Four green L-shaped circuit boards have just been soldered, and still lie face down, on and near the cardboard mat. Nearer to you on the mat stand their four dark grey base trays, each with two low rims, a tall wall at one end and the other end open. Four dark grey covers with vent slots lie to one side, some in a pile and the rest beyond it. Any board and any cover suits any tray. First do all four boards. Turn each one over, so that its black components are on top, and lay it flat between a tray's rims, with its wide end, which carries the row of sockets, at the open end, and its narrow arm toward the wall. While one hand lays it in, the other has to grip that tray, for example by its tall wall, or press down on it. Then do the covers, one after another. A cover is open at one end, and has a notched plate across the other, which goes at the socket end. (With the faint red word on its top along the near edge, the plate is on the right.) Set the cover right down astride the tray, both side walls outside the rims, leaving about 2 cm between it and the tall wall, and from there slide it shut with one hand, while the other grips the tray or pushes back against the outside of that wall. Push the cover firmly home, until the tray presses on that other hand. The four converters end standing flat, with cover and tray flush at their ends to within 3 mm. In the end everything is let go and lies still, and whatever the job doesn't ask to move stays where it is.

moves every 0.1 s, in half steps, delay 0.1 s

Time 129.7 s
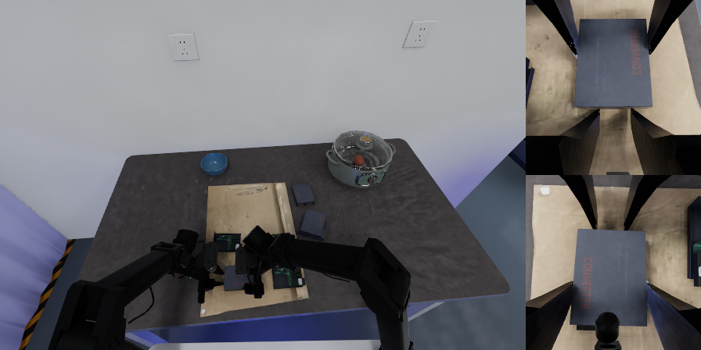C548 R484698324450587498496500600074 L467703318554584511511506401031

R472474498501494516490 L516488499502504489500
R481480501502496511490 L504494499501502494500
R484482501501498509490 L502496499501500497500
R489484502502498506490 L499498498500500500500
R489484502502498506514
R489484502502498506514
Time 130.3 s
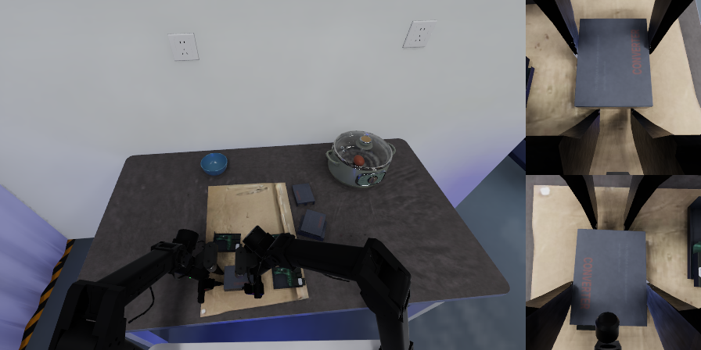C548 R484698324450587498496500600074 L467703318554584511511506401031

R489484502502498506512
R491484504502498506500
R492488503502498506500
R494492502
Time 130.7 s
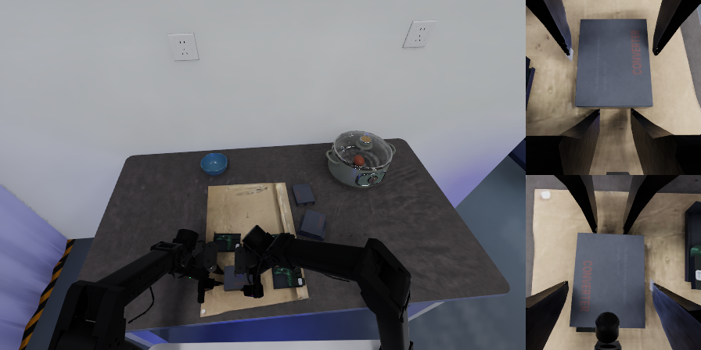C548 R483697325449586498495499600086 L467703318554584511511506401031

R496494501
R502480499 L494484499
R506466498 L490468500
R519452506500494500500 L504446499500500493500
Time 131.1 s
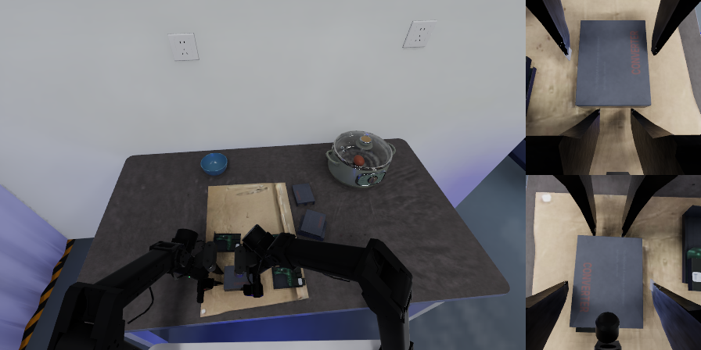C548 R483694325448586499495498600086 L466700319554584511511506401031

R532446515501490497500 L523432494500500486500
R548462528503480493500 L552448494499500484500
R557480534506472491500 L572474495499498484500
R551494528504472492500 L565490499498496487500
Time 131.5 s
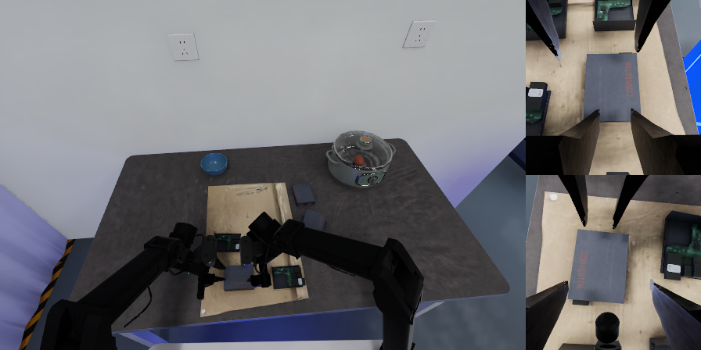C548 R489686329451587497488496599086 L472691318559580511510506401031

R548496528506470491500 L564500505499496488500
R550494531506468491500 L571508508499496488500
R548494528506470491500 L563512508500496490500
R552494530505470489500 L563514510502496492500
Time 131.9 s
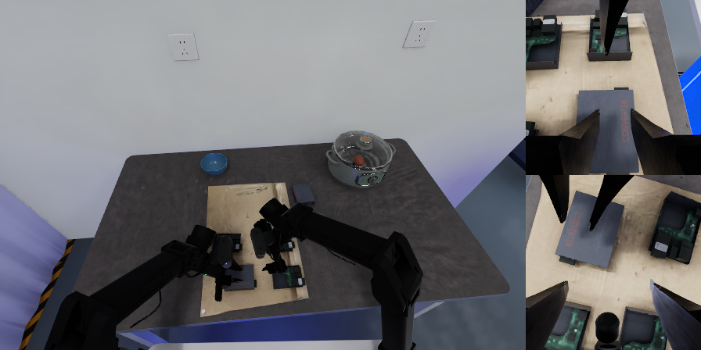C548 R499685337458590494469492595086 L486692317565575511511505401031

R555494535505466489500 L568518511502496492500
R549496529505472489500 L556518510501496494500
R555498530505472489500 L538512513502496496500
R559494533507468488500 L528508512
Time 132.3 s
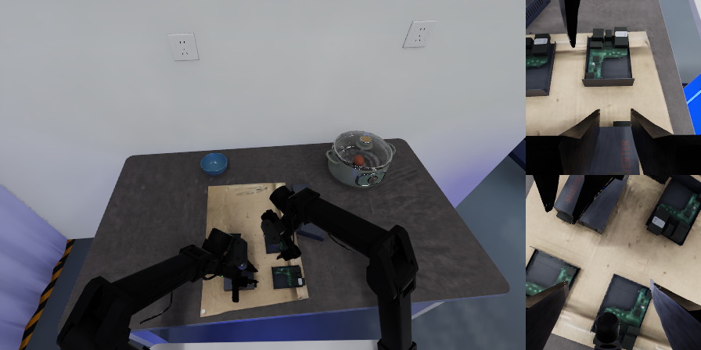C548 R507684344465593491453491588086 L496695318568573511512504401031

R554496529505472489500 L521506510
R554496529505470489500 L513502508
R556496532505466487500 L505502507
R554496529504472488500 L502500506
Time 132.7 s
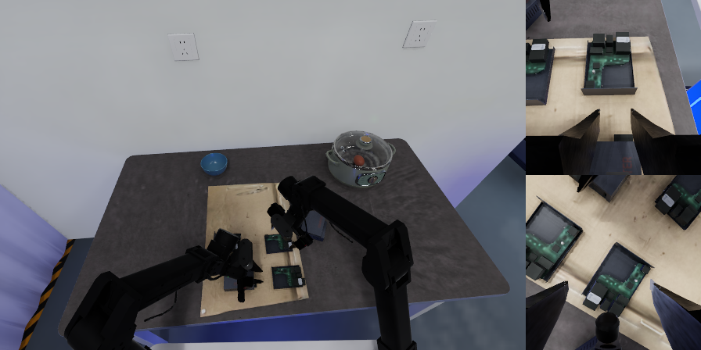C548 R515683351471595491439489578086 L499696318568573511512504401031

R556496529504472488500 L502500506
R559494533504468488500 L500502507
R551496525502472489500 L500500507
R556496525502472489500 L502500506
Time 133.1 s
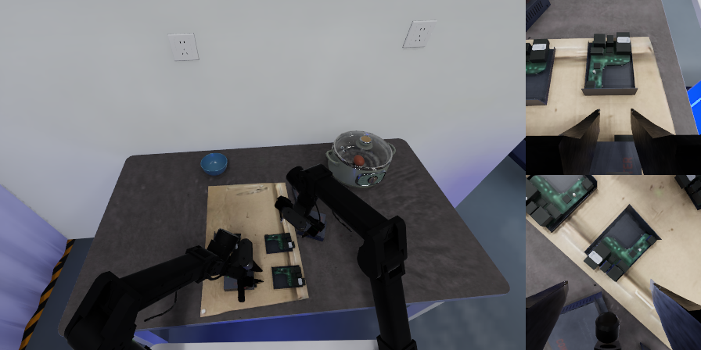C548 R525682359481598492424491565086 L499696318568572511512504401031

R558496528504470488500 L502502506
R554496526502472489500 L502502506
R548498521500476490500 L502500506
R539498515500480490500 L502500506
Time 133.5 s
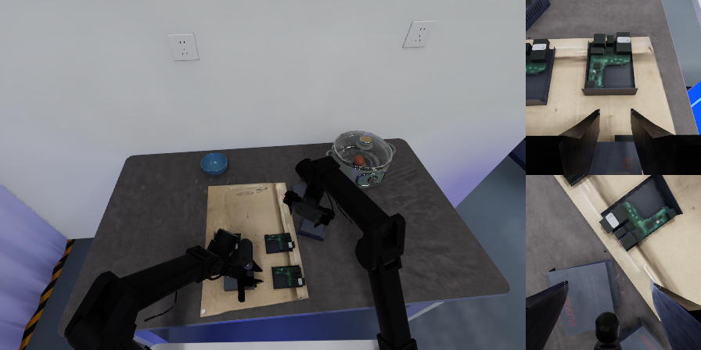C548 R533681365487599494416492553086 L499696318568572511512504401031

R532498512500482493500 L502500506
R527498508498484494500 L502502506
R524500503497488495500 L502502506
R522502500497490495500 L501500504
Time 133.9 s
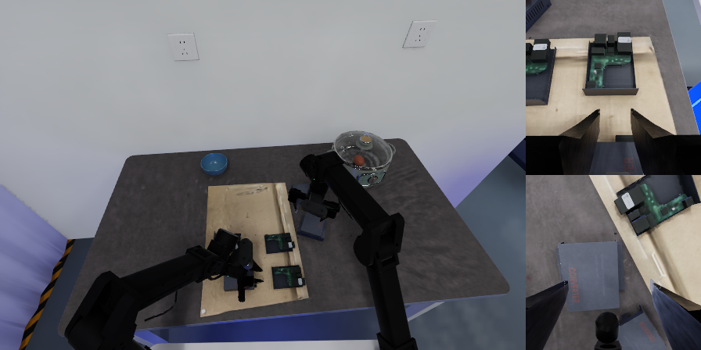C548 R538680368491600495410494544086 L499696318568573512512504401031

R519500499497492495500 L501500504
R517500500497492495500 L501500504
R517500500497494495500
R519502499497494495500
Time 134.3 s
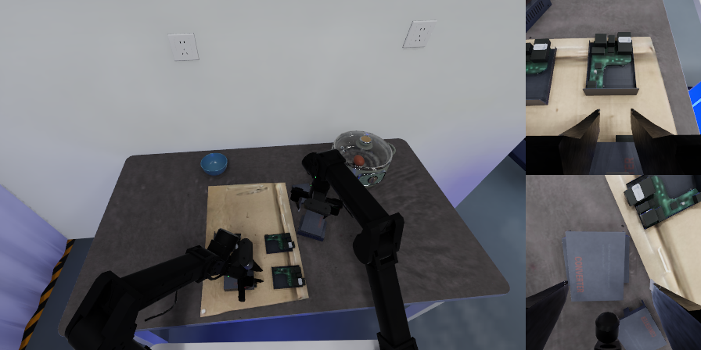C548 R540680370493600496408495539086 L499696318568573512512504401031

R515502497496494498500
R510502493
R506502491
R503502491
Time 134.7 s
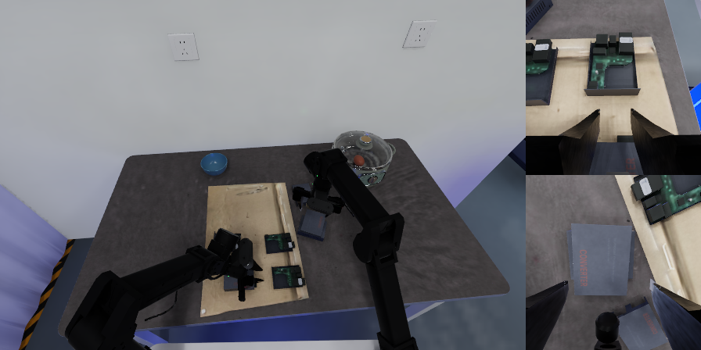C548 R542680371494600497407496537086 L499696319568573512513505401031

R503502491
R503502491
R503502491
R503502491
R503502491
R503502491
R503502491
R505502489
R505502489
R503502493
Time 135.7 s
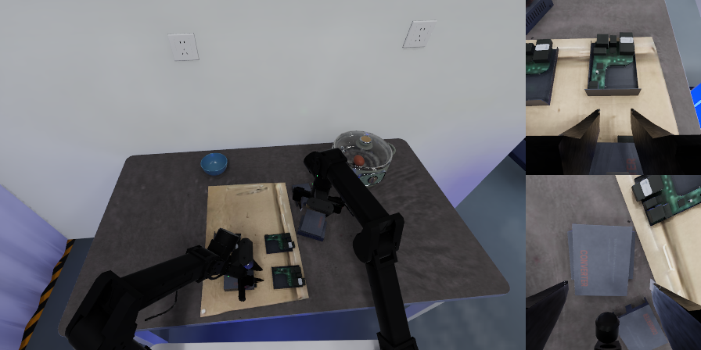C548 R542680370494600496407496537086 L499696319568572512513505401031

R503502493
R503502493
R503502493
R503502493
R503502493
R503502493
R503500493
R502498496
hold
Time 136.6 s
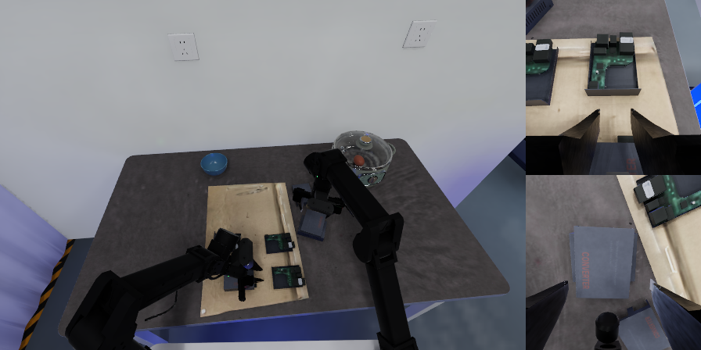C548 R542681370495600495407497537086 L499696319568572512513505401031

hold
R501498497
R501498497
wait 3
R504520492498502497500
R508536490497502495500
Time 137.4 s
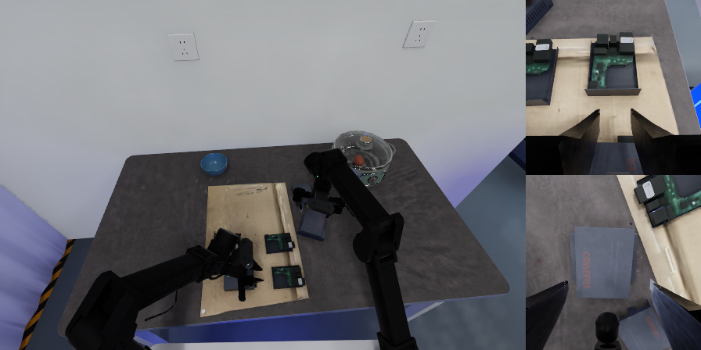C548 R542681369495600494407498537086 L499696319568572512513505401031

R510540493
R506522498
R502516503
R499518503
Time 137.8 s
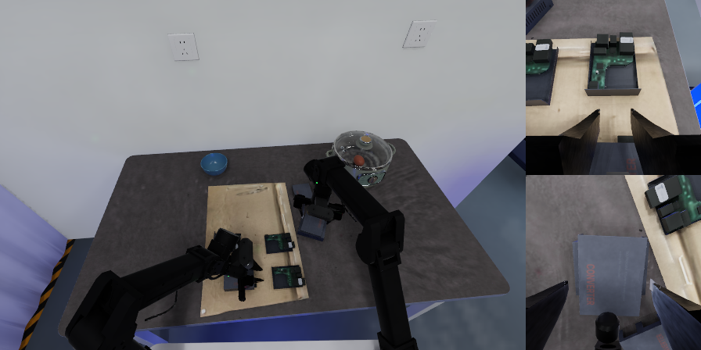C548 R543687368496600493407499537086 L499696319568572512513505401031

R501520502
R501516502
R501514502
R499510503
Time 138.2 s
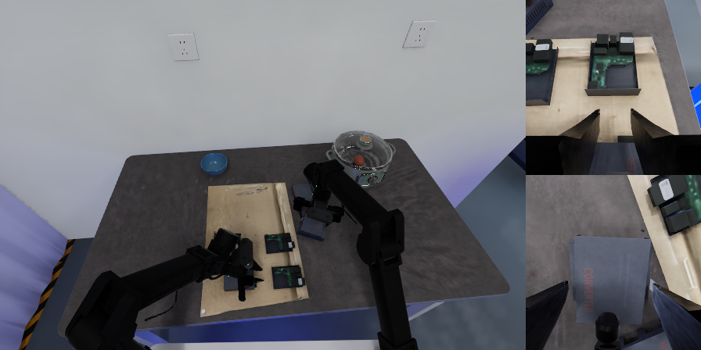C548 R543691367496600493407499537086 L499696319568572512513505401031

R501512502
R501514502
R501512502
R501506502501502497460
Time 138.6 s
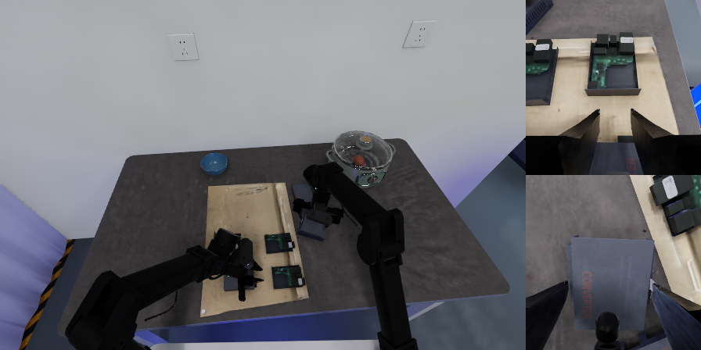C548 R543693367496600493407499537086 L499696319568572512513505401031

R500502500501502497460
R502502499501502497460
R503502501501502497460
R503502501501500497460
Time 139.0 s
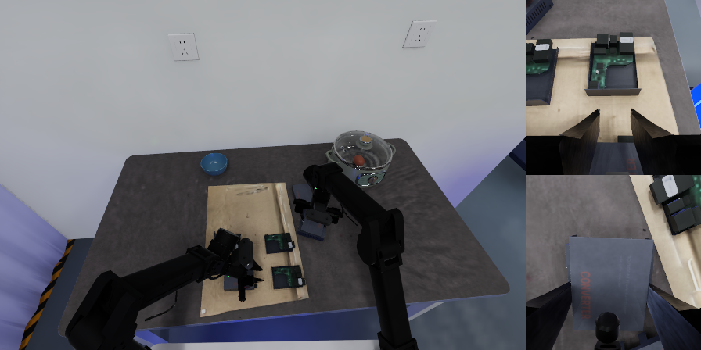C548 R543693368496600493407499537074 L499696319568572512513505401031

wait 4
R502480499
R502458499
R493440483501512502490
R488436465499522503490
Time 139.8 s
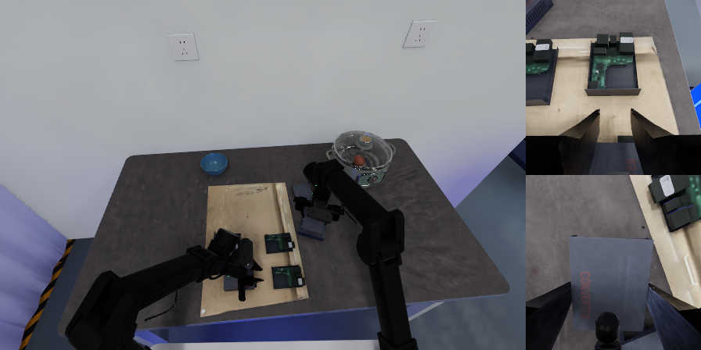C548 R544689368498600494408500538074 L499696319568572512513505401031

R479442449501534504490
R475452439502542506490
R471464440503546508490
R469470444506548508490
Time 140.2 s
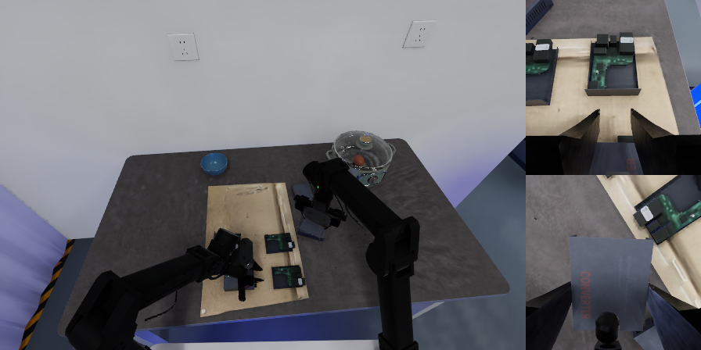C548 R541679358497600496417500556074 L499696319568572512513505401031

R469480444506548508490
R469484444506548508490
R468494447506548508490
R469502448506548508490
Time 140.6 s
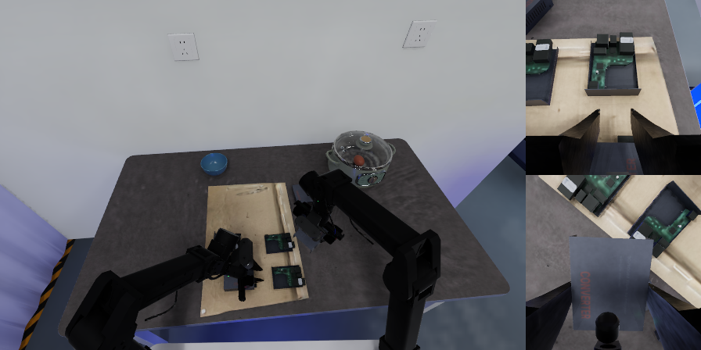C548 R536676347494600500436496576074 L499696319568572512513505401031

R469516448506548508490
R471522450507548507490
R470530453508548509490
R472530459508544509490
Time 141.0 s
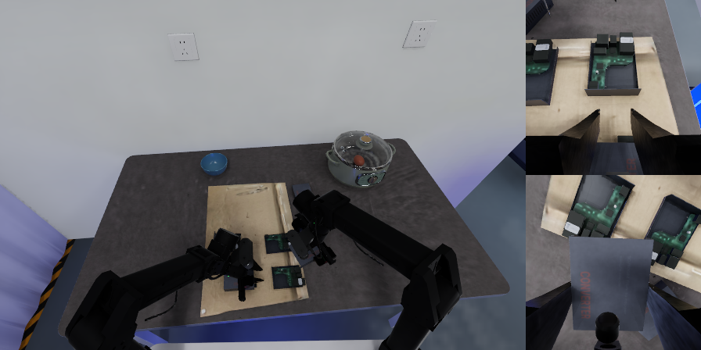C548 R532681334494600505462493592074 L499696319568572512513505401031

R478520474506534508490
R480516482506528508490
R483516485507524507490
R483516485506520505490
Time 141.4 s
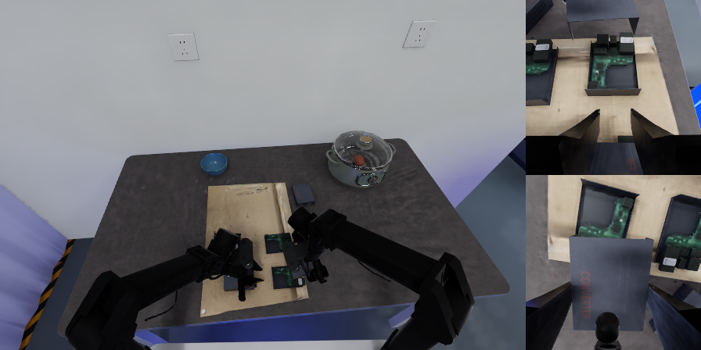C548 R530686328494599508479491597074 L499696319568572512513505401031

R483510490505518507490
R485506493505514507490
R488504496505512507490
R488504496505510507490
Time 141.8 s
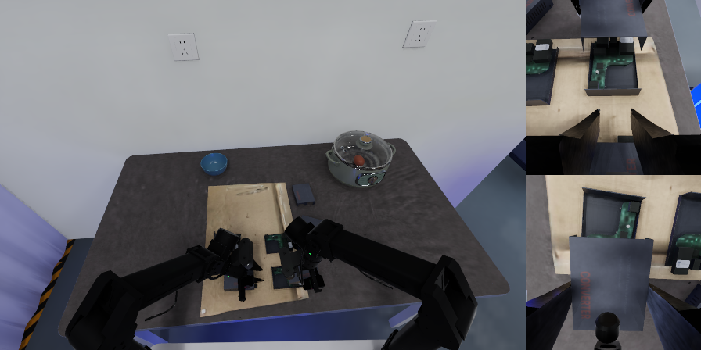C548 R529689326494599509487490599074 L499696319568572512513505401031

R488504496505510507490
R486504497505510507490
R487502499505508507490
R489498502505506507490
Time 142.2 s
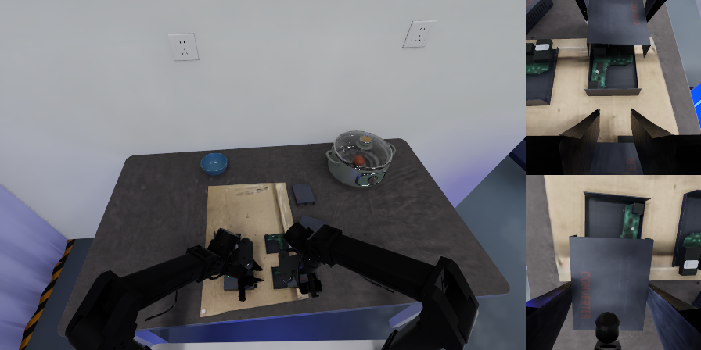C548 R529691324494599510492489599074 L499696319568572512513505401031

R491494504503504505490
R492494506503502505490
R492494506
R492494506
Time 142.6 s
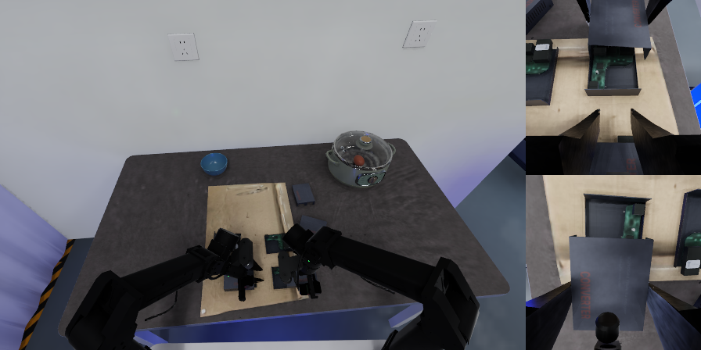C548 R528691324494599511494489599074 L499696319568572512513505401031

R492494506
R492494506503500505490
R492494506
R493496505
R493496505
R493496505
R495496503
R495496503
R495496503
R495496503
R495496503
R494498502
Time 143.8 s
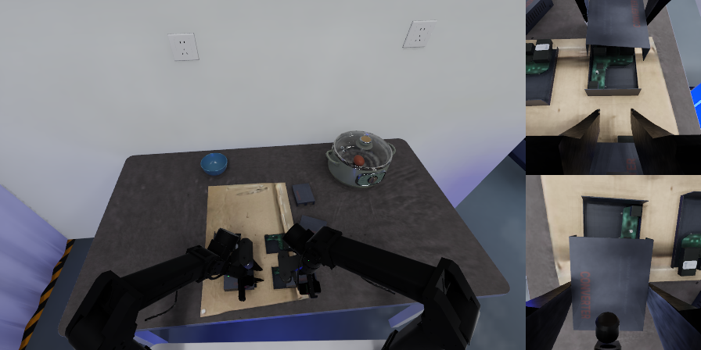C548 R528690324492599512494488599074 L499696319568572512513505401031

R496498501
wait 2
R494504499
R492510498
R487522499
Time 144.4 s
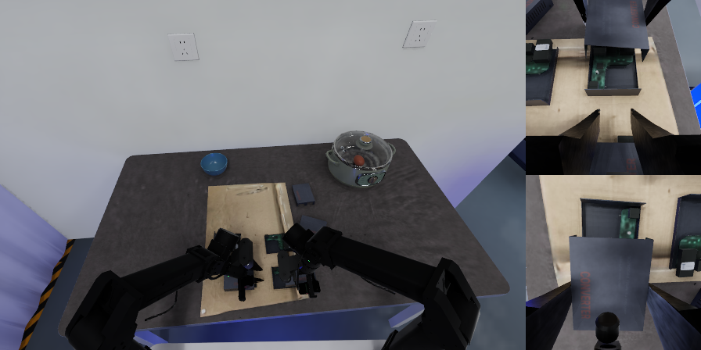C548 R527691324492599512494487599074 L499696319568572512513505401031

R486528500501502502490
R486528500
R486524500
R489516502
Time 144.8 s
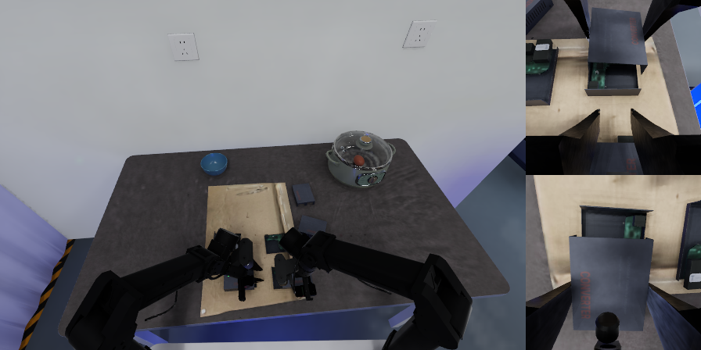C548 R525695324491599512494487599074 L499696319568572512513505401031

R494512502501500502490
R498506504
R499504503
R499502506
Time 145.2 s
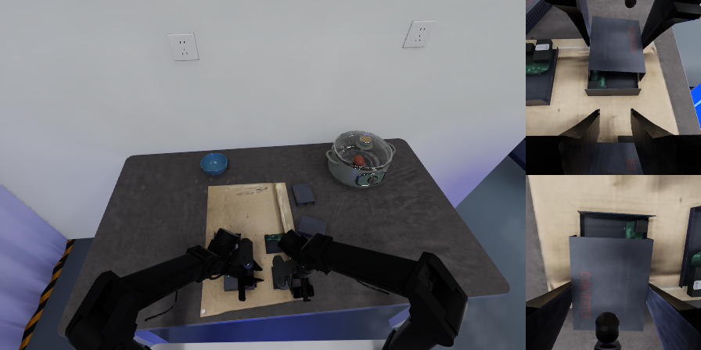C548 R524697324491599513494487599074 L499696319568572512513505401031

R498502508
R498502508497500499490
R498502508494500499490
R499504506490500500490
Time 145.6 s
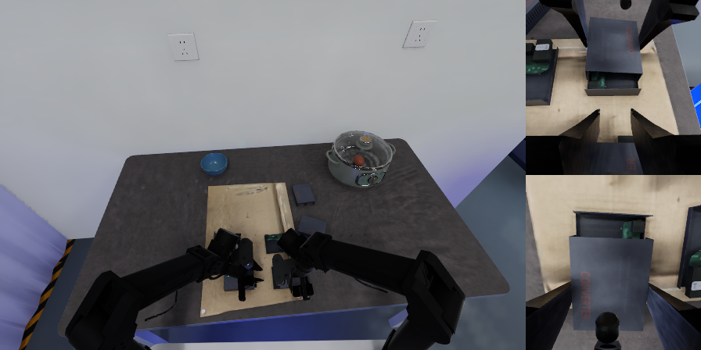C548 R524698325491599512494488599074 L499696319568572512513505401031

R499506506488500501490
R499506503488500501490
R499506503488500501490
R499506503492498498490
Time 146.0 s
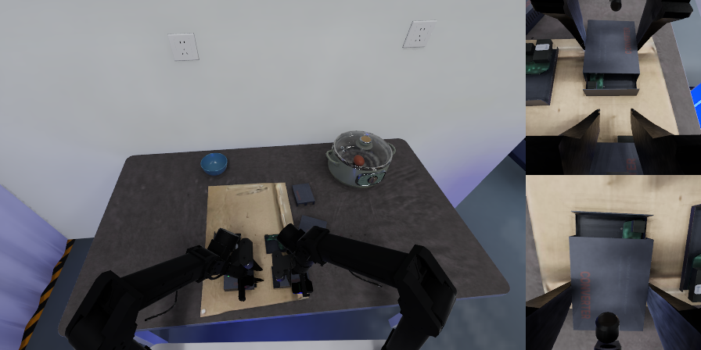C548 R524698326491599505494495600074 L499696319568572512513505401031

R499506503494498499490
R499504503
R499504503
R499504503500500500514
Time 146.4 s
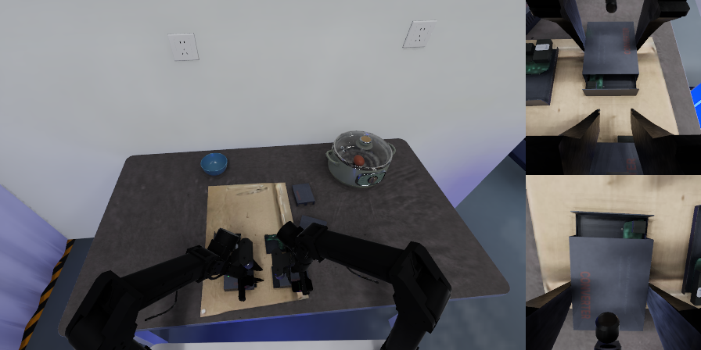C548 R524699326491600501494498600074 L499696319568572512513505401031

R499504503500500500512
R499504503500500500510
hold
hold
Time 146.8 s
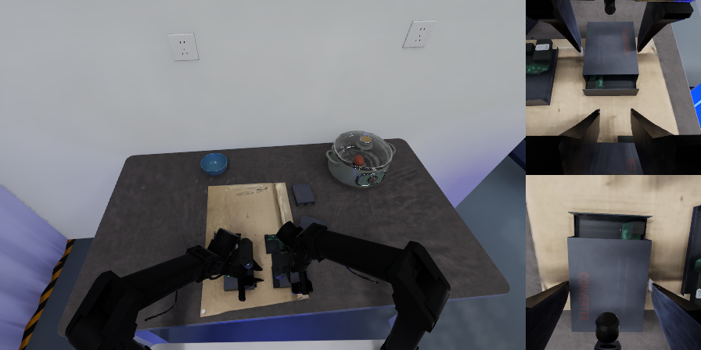C548 R523699327491600501494498600084 L499696319568572512513505401031

hold
R502500499498500508500
R502500499499500516500
R502498499496498529500 L507508503499498498500
R499498498495498539500 L515516504
R498496501496498544500 L526526506
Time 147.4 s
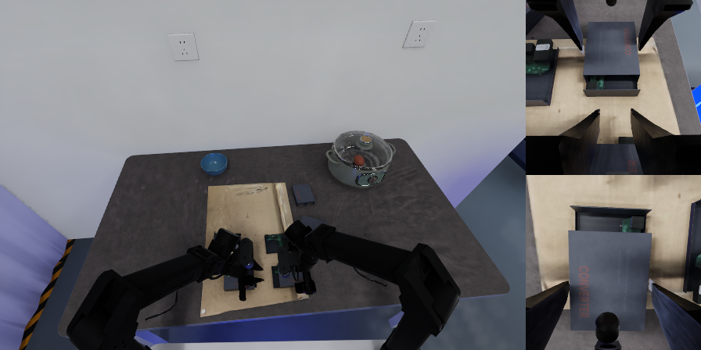C548 R525699327479598500495499600084 L500697319568572513513505401031

R496496501498496543500 L531532510502498499500
R494496499498496533500 L525526512
R494496499500496524500 L517514510
R494496499499498513460 L509506506
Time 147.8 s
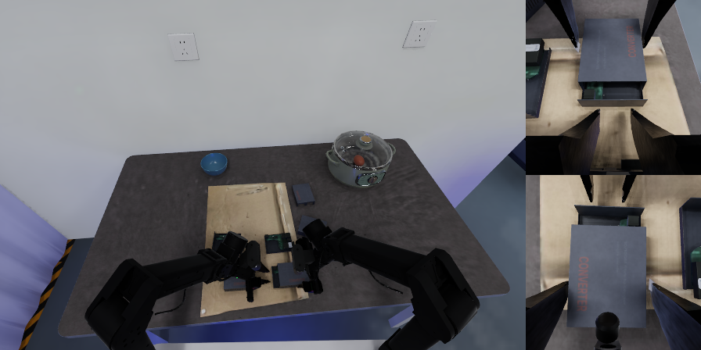C548 R527699327457590498494500600084 L505702320568572513513505401031

R494496499499498506460 L503502505
R496498498501500502460
R496498498499500503460
R497498499499500503460
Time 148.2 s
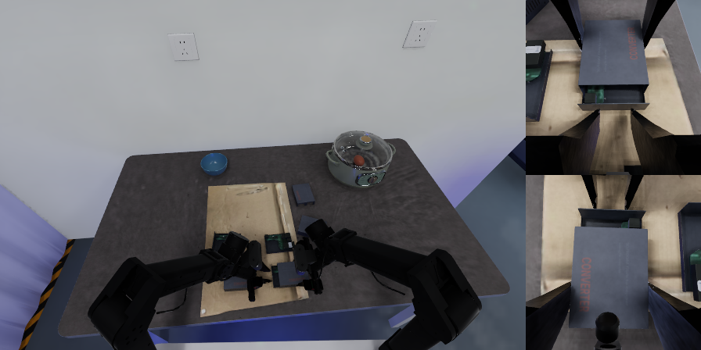C548 R527699327455589498494500600074 L506703321569572513514505401031

R499500498
L501502502
R499504496499500498490 L504502502
R503506493 L506500501
R504506495 L504500499
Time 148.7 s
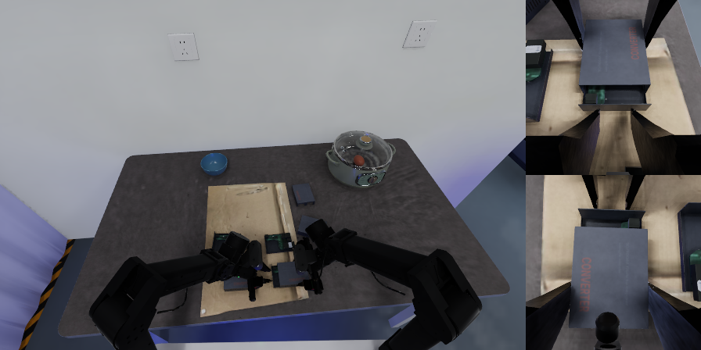C548 R527699327455589498494500600074 L506703321568572513514505401031

R504508495 L503500501
R501508494
R495506493 L503500501
R488506493
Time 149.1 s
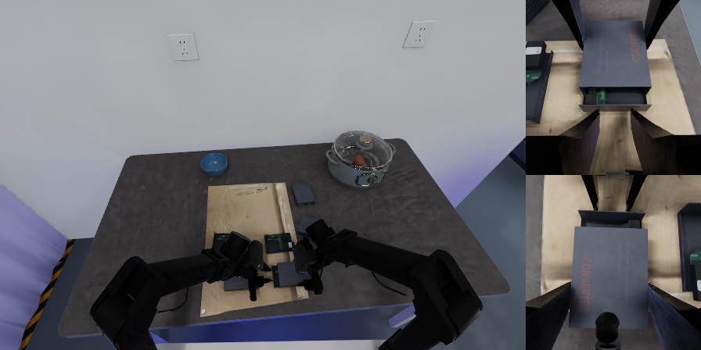C548 R527699327455589498494499600074 L507703321568572514514505401031

R481504494497500499490 L504500499
R479502495 L506498501
R478500496499498503490 L506496501501500497500
R481498496499498503490 L507492500502502496500
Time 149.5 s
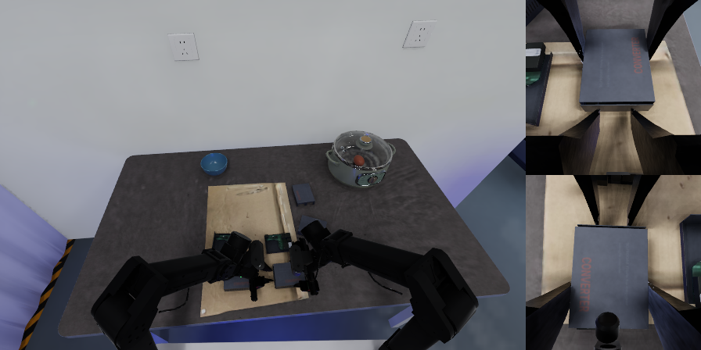C548 R523699326454589497493500600074 L507703321568572514515505401031

R479494497499498506490 L512488499503504493500
R473490496500496510490 L519482499503506491500
R466486496500494514490 L526476499505508487500
R461482495500494517490 L530472499506508484500
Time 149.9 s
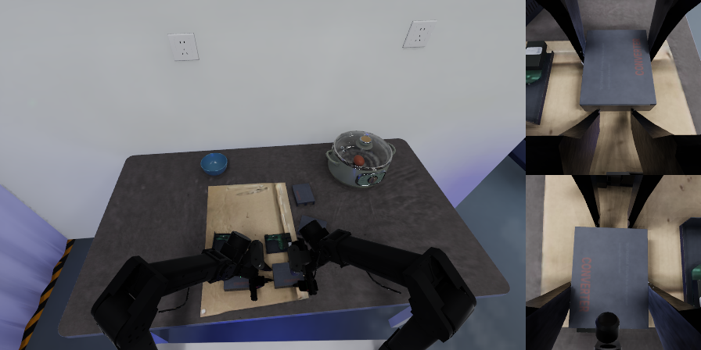C548 R523699327455589497494500600074 L507703321568572514515505401031

R456478496499492520490 L534466501508510483500
R455478494500492522490 L536464500508510483500
R452476494501492523490 L538464498508512480500
R452476494501492523490 L538464498506512481500
R452476494500492522490 L538464498506512481500
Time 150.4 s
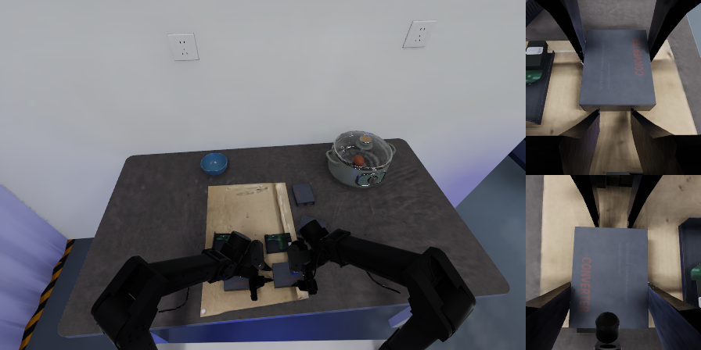C548 R523699327455589497494500600074 L507703321568572514515505401031

R452476494500490522490 L538464498506512481500
R454476493500490522490 L538464498508512480500
R454476493500490522490 L538464498508512480500
R454476493501490523490 L538464498508512480500
R454476493501490523490 L539464497508510480500
R454476493500490522490 L538464498508510480500
R459480494499492520490 L532468497506510484500
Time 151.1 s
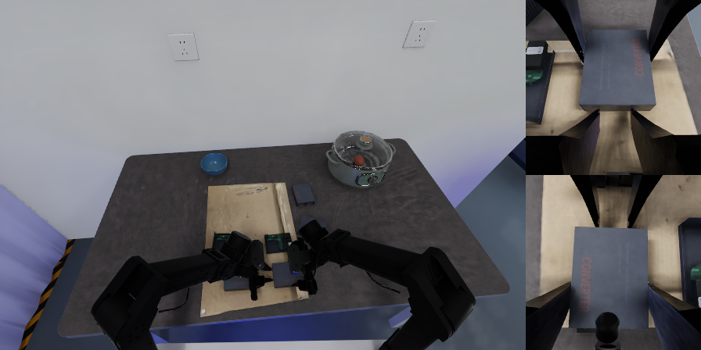C548 R523699327455589497494500600074 L507703322568572514515505401031

R467482494500494517490 L525474498504508485500
R478488496501496512490 L513484498503504491500
R489494498501498504490 L503492498501502494500
R493496500 L499496498501502497500
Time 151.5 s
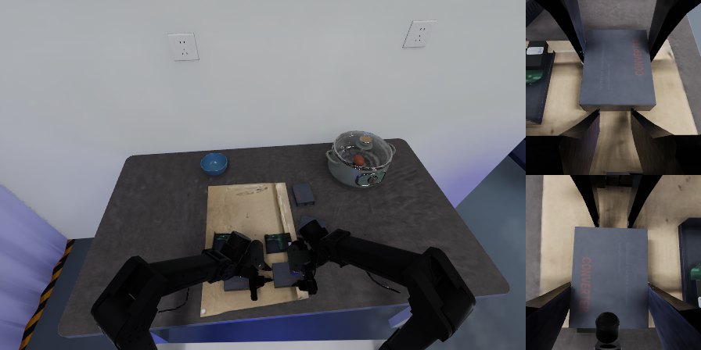C548 R523699327455589497494500600074 L507703322568572515515506401031

R497498499501500502490 L497498499499500498500
R497498499499500503514
R497498499499500503514
R497498499499500503512
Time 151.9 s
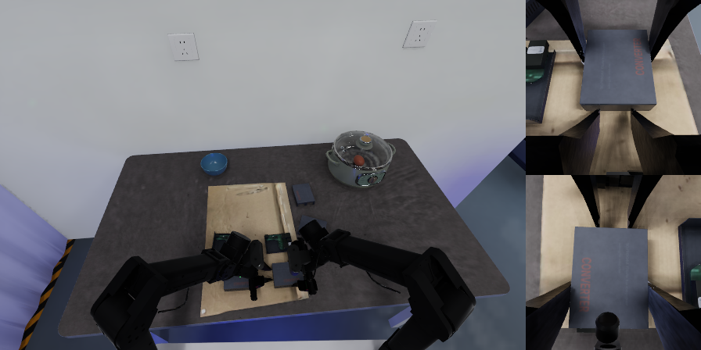C548 R523699327455589498494499600084 L507703322568572515516506401031

R496498498
R496498498
R496498498
hold
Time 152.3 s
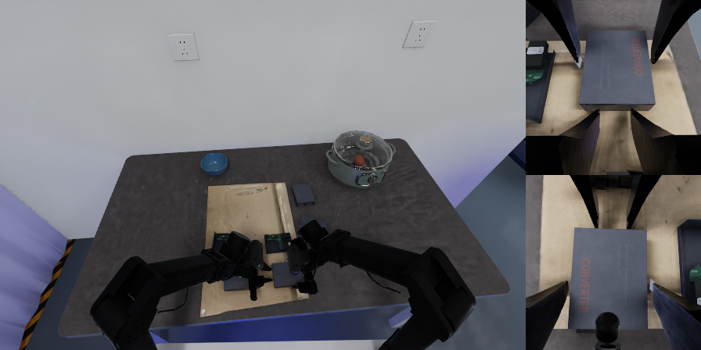C548 R523699327454589498494499600086 L507703321568572514515505401031

R502484499 L494484499
R506470498 L490468500
R517456510500502500500 L483452521499500506500
R528450520500506500500 L479444544500500510500
